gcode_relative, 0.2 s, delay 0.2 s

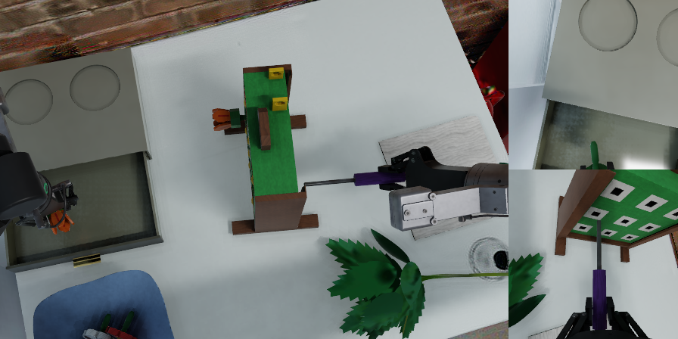R 343 -236 131, 45 48 -75, 89 -17 43, 17. L 446 236 72, 10 4 -99, 18 -98 -2, 26. Camera 157 14 980, 28 -8 -96, -28 -96 0

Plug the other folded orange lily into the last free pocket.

T1 G91 G1 X0.0 Y0.0 Z0.0 A0.0 B0.0 C0.0 S0.0
T2 G91 G1 X-4.8 Y-16.0 Z1.4 A-0.1 B-0.3 C-8.0 S14.8
